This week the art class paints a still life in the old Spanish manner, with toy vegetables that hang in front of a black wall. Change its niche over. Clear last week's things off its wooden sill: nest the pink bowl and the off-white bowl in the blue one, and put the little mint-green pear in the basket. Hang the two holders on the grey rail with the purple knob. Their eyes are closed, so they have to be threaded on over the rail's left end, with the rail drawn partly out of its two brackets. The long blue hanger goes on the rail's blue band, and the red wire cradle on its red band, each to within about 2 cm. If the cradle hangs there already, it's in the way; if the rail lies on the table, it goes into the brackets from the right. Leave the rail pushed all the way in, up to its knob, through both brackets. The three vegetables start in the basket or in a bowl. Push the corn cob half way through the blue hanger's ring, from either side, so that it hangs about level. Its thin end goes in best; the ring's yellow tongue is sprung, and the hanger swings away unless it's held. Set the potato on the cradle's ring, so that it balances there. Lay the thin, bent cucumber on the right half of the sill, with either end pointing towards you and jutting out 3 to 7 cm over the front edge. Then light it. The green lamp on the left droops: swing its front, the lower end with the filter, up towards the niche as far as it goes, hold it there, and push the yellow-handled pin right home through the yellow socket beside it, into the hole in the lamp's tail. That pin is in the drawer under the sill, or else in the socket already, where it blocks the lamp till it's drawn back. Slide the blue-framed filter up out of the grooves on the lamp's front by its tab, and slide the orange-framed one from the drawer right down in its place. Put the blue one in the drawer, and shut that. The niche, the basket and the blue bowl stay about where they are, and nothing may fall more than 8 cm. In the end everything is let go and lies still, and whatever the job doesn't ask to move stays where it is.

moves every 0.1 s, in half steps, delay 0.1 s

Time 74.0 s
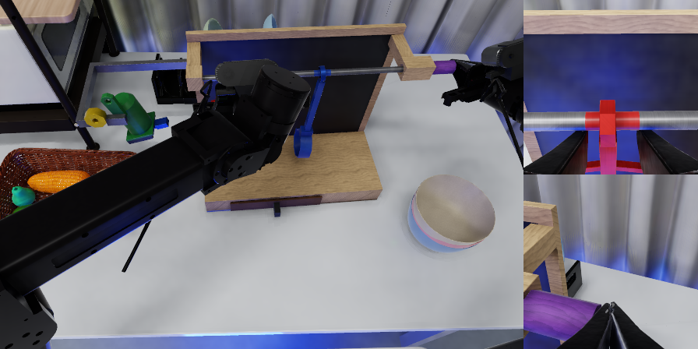C556 R581601377462525589592500540000 L494604365490533594599500510030

R523506447 L501504476
R511510439500502496514 L500496460
R492514435502506494506 L503492450
R460516454502508492505 L500494458
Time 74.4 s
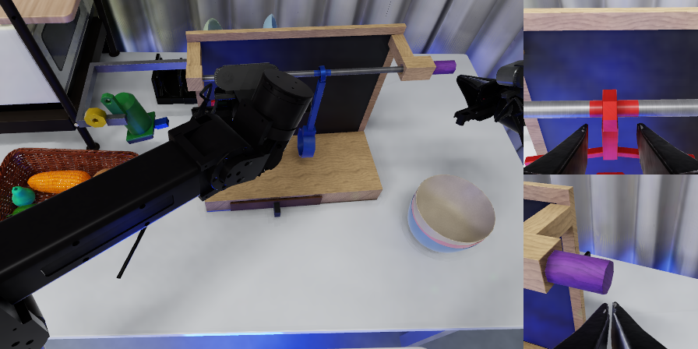C556 R582603367459525588591501542005 L494603361490534594599500510030

R445514475505512488500 L498500468
R452508491507514490500 L497506480
R454508495508516492507 L493514474
R450508497508518494507 L494522464
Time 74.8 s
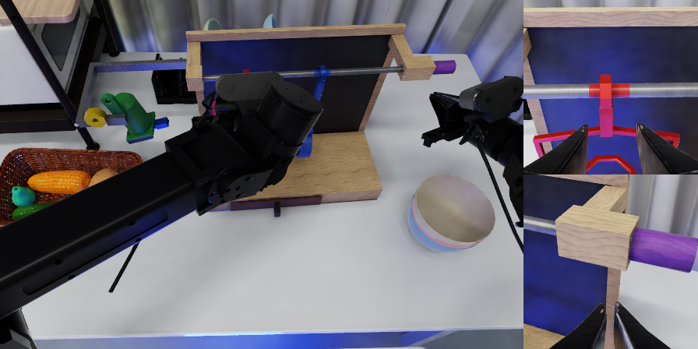C556 R571606362463526589592496539006 L495601355491534594600500510030

R444508497508518496500 L492522460
R446504497512518499506 L493526448
R448504499512520499506 L492530435
R446504499514520501500 L490534427
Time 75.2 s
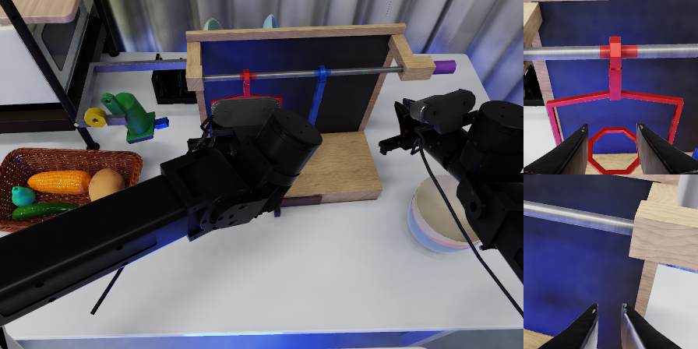C556 R557610361469523592594492534015 L494605347491534593600501510030

R474496501510516501500 L493522454
R474498501512516505506 L488524455496496500507
R460502500514518507506 L481530445492492498507
R440506497514518507500 L480538429490490497500
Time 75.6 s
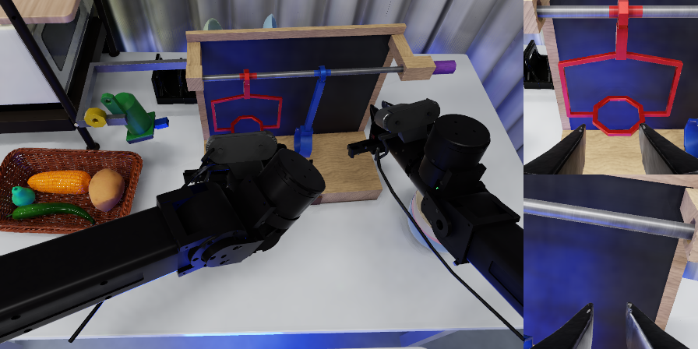C556 R547611360475518595596491527020 L493608336491535593599499511034

R442504499513520511507 L465542440486488493500
R446502499515520513506 L446542455482484491500
R452504499515520513500 L440538467482484491500
R466498498513518513500 L435540478483484489506
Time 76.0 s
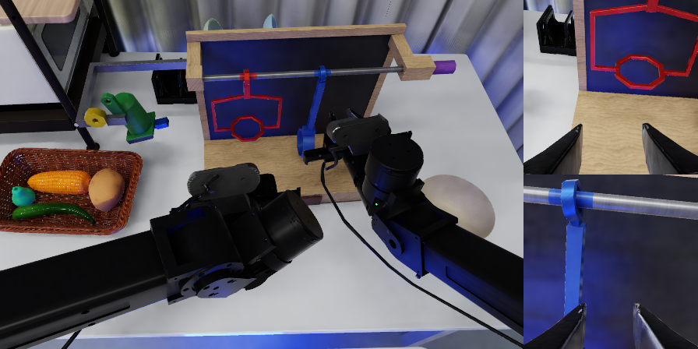C556 R532614359480510598598494520028 L488614326487543590598494517036

R476496499509516511500 L426542490481484489506
R480498499507514510500 L420540498481484489500
R492498502506510506500 L446528495486490493500
R506494502504508504500 L448528495486490493500
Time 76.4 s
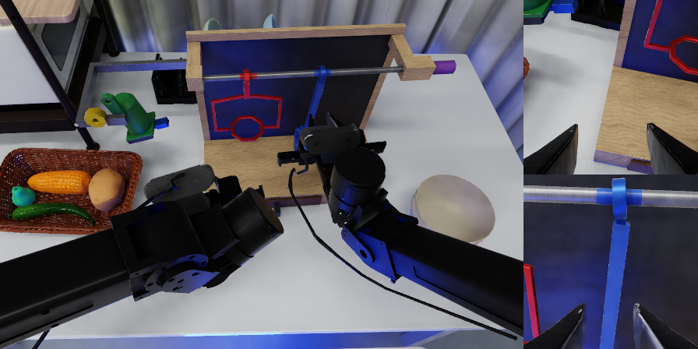C556 R525616359485505599599498515028 L475619324482552584595487528042

R512490503504508502500 L436534494484488491500
R512494503502506502500 L420538496481484489500
R512494503502506502500 L450526495486490493500
R512496503 L450526495486490493505
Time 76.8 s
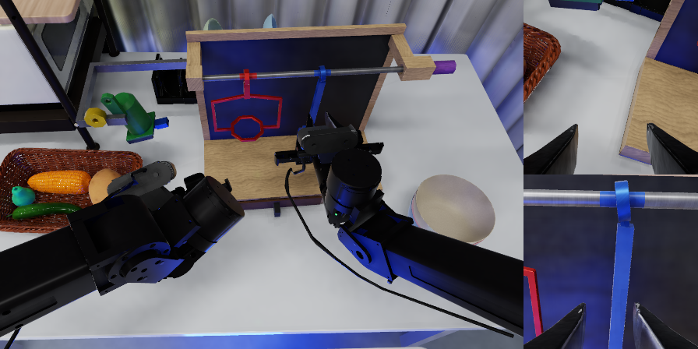C556 R524615359486504599599499514028 L464624325480560578591482537042

R512496503 L438534495483486489505
R512496503 L426534496483482487500
R512496503 L426536494483482485500
R510496503 L426538492481482485500
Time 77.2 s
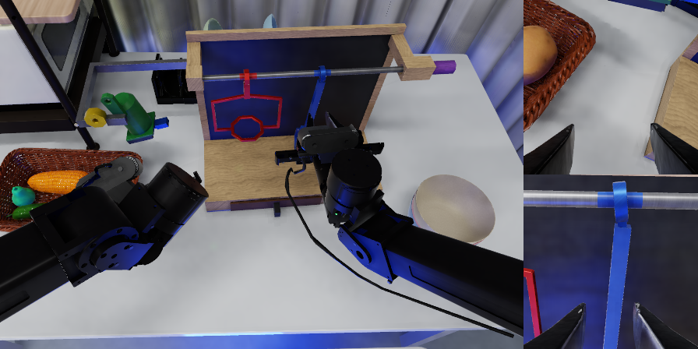C556 R525615359487503599599500513028 L453628325478567571585478547046

R506498502 L434534494483484485500
L434534492483484485505
L430534492483482485505
L438530493485484487500
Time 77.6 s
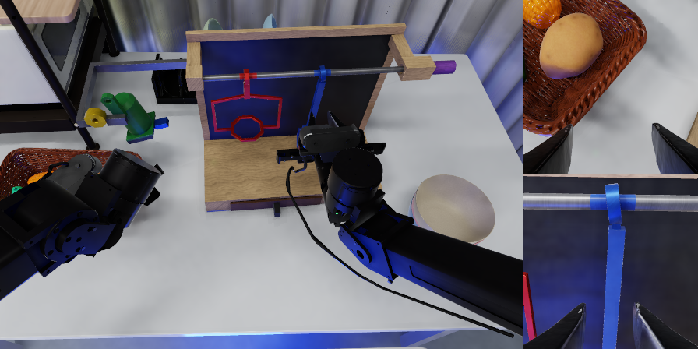C556 R526615359488503599599500512028 L440633325477576561576474560049

L440532493485484485500
L434534492483480481500
L442530493485482485500
L444530493485484485505
